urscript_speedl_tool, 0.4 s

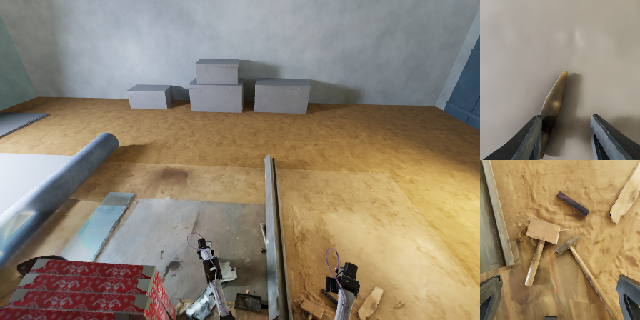R 504 1195 667, 14 89 43, 95 0 -30, 90. L -247 1606 1157, 5 87 50, 100 -3 -5, 37. Camera 1625, 0 53 85, 100 0 0

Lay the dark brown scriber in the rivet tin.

speedl(in_tool([0.000, 0.000, 0.000, 0.00, 0.00, 0.00]), a=5) # right
rq_move(0) # right
speedl(in_tool([-0.004, -0.017, 0.008, -0.20, 0.23, 0.40]), a=5) # left
rq_move(152) # left
